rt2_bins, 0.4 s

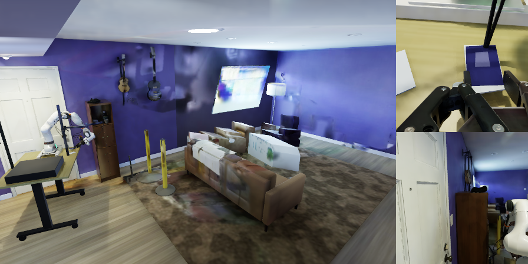R 315 -5 -210, -88 -8 -47, -10 99 1, 46. Camera 1018 -3515 1035, 35 89 -31, 93 -36 0

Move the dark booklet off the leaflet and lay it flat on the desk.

0 128 128 125 128 128 128 151
